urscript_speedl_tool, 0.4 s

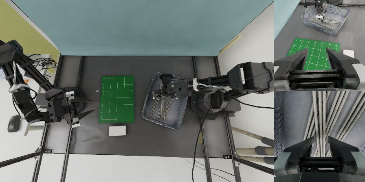R 175 778 173, 2 100 0, 100 -2 -2, 31. L -216 544 83, 84 47 29, 27 12 -96, 40. Camera 809, 0 96 27, 100 0 0

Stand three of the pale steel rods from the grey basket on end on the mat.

speedl(in_tool([0.000, -0.001, 0.026, 0.00, 0.00, 0.00]), a=5) # right
rq_move(131) # right
speedl(in_tool([0.000, 0.000, 0.000, 0.00, 0.00, 0.00]), a=5) # left
rq_move(101) # left
